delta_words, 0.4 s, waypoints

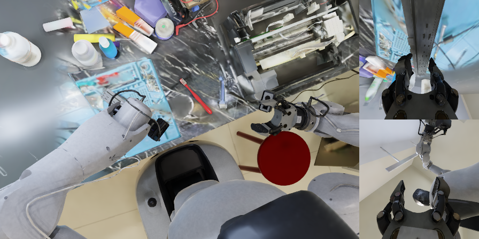R 301 778 7, -98 -20 4, -12 39 -91, 75. L -70 957 24, -8 99 12, -59 5 -80, 39. Camera 1039, 10 99 0, 99 -10 0

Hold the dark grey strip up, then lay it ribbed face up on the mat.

R right 1 tipaway 0 close 1 L right 131 up 74 away 14 tipaway 2 ccw 11 tipright 25 close 39
